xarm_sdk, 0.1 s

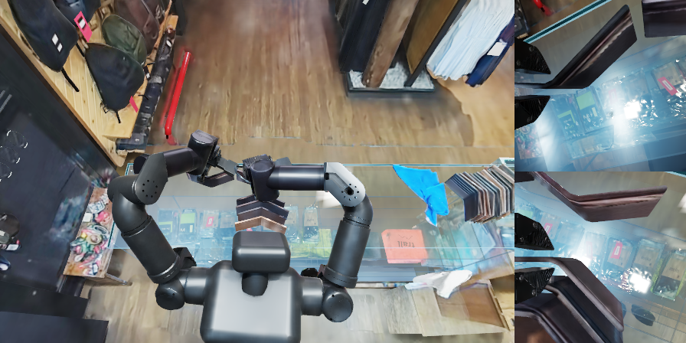R 395 25 90, 0 1 -100, -91 -41 0, 20. L 460 261 83, 6 21 -98, -96 27 0, 26. Camera -107 -5 1174, 49 3 -87, 9 -100 2
right.set_servo_cartesian([394.6, 24.7, 90.1, -179.8, 0.4, -65.8])
right.set_gripper_position(168)
left.set_servo_cartesian([460.0, 260.7, 83.5, -179.8, 12.7, -105.8])
left.set_gripper_position(213)

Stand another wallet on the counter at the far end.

right.set_servo_cartesian([394.4, 24.9, 85.7, -180.1, 0.1, -65.8])
right.set_gripper_position(0)
left.set_servo_cartesian([458.6, 261.4, 82.6, -179.8, 13.1, -105.8])
left.set_gripper_position(230)
